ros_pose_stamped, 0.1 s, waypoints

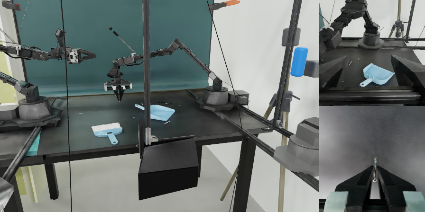R 162 61 41, -1 0 -100, 11 -99 0, 3. L 0 179 309, 1 -100 0, -100 -1 3, 65. Camera -1128 133 425, 92 -22 -32, -23 -97 0
right_pose: {position: {x: 0.1624, y: 0.0611, z: 0.0407}, orientation: {x: -0.999, y: -0.054, z: 0.007, w: 0.000}}
right_gripper: {position: 0.0029}
left_pose: {position: {x: 0.0003, y: 0.1791, z: 0.3085}, orientation: {x: 0.510, y: -0.491, z: 0.496, w: 0.503}}
left_gripper: {position: 0.0646}

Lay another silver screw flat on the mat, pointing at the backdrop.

right_pose: {position: {x: 0.1601, y: 0.0805, z: 0.0352}, orientation: {x: -0.999, y: -0.031, z: 0.008, w: -0.003}}
right_gripper: {position: 0.0012}
left_pose: {position: {x: -0.0001, y: 0.1790, z: 0.3086}, orientation: {x: 0.509, y: -0.492, z: 0.496, w: 0.503}}
